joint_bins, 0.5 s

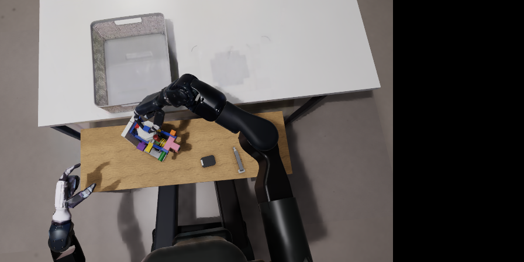R joints -86 -13 60 36 16 5 55, 431 101 207, -74 42 -52, 58 80 -18, 19, tips -54 91 159, -59 132 171, -48 91 112, -66 101 104, -85 106 97. L joints 12 29 20 -16 -27 -7 -21, 322 307 183, 40 -91 8, 85 41 34, 66, tips -5 81 164, -6 165 170, 13 109 112, 26 107 111, 47 108 113. Camera 208 -24 1061, 22 -3 -97, -16 -99 -1

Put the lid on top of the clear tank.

129 129 130 130 127 127 127 0 128 128 128 128 128 128 128 128 128 128 128 128 128 128 128 126 124 132 127 131 131 123 196 128 128 128 128 128 128 128 128 128 128 128 128 128 128 128
